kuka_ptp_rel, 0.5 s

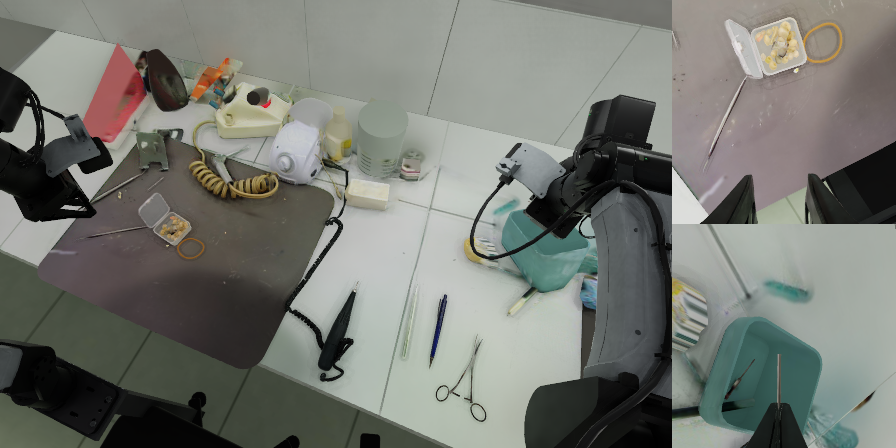R joints 4 130 132 -66 1 -67, 537 -303 176, 44 2 -90, 85 -33 41, 2. L joints 13 77 76 -78 10 40, 254 368 193, 21 -13 -97, -47 -88 1, 26. Camera 101 -119 720, 45 18 -88, 38 -93 0

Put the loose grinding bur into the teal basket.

R: PTP_REL {A1 -2.67, A2 7.38, A3 4.70, A4 -1.53, A5 2.42, A6 -2.72}
R: GRIP(0.0)
